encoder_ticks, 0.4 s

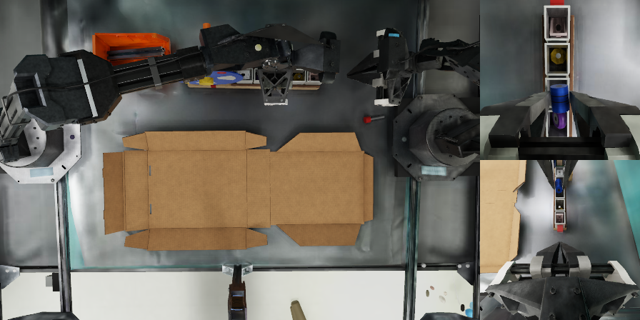R joints -62 -20 67 64 40 -112, 139 -260 76, 1 65 -76, 100 -1 0, 0. L joints 15 39 -29 -3 66 16, 139 -93 90, 0 -24 -97, -100 2 -1, 18. Camera -22 5 864, -3 -1 -100, 0 -100 1
1340,1824,2812,2780,2505,776,0,2217,2495,1718,2019,2804,2230,18

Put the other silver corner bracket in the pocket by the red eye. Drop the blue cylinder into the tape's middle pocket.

1340,1824,2812,2780,2505,776,0,2220,2500,1718,2018,2797,2234,0
